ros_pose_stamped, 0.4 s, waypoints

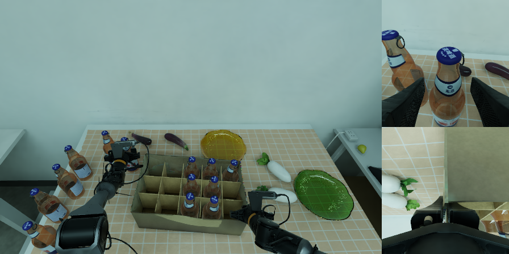R 270 -159 148, 63 -4 -77, 6 100 0, 4. L 535 344 178, 92 10 -37, 11 -99 0, 64. Camera -51 59 905, 70 -1 -71, -1 -100 1
right_pose: {position: {x: 0.2704, y: -0.1592, z: 0.1475}, orientation: {x: 0.029, y: 0.941, z: -0.010, w: 0.337}}
right_gripper: {position: 0.0040}
left_pose: {position: {x: 0.5346, y: 0.3436, z: 0.1781}, orientation: {x: -0.825, y: -0.047, z: -0.562, w: 0.031}}
left_gripper: {position: 0.0638}

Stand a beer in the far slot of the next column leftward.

right_pose: {position: {x: 0.2706, y: -0.1590, z: 0.1476}, orientation: {x: 0.029, y: 0.941, z: -0.010, w: 0.337}}
right_gripper: {position: 0.0000}
left_pose: {position: {x: 0.5555, y: 0.3456, z: 0.1699}, orientation: {x: -0.825, y: -0.045, z: -0.562, w: 0.032}}
left_gripper: {position: 0.0597}
